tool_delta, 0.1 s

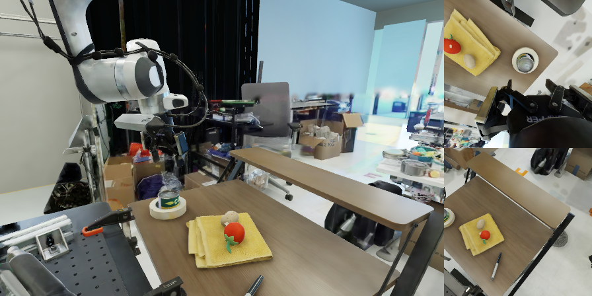R -162 239 721, 10 98 16, -87 2 49, 88. Camera 391, 0 25 97, 100 0 0

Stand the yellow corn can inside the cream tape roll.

R508501494499502498500
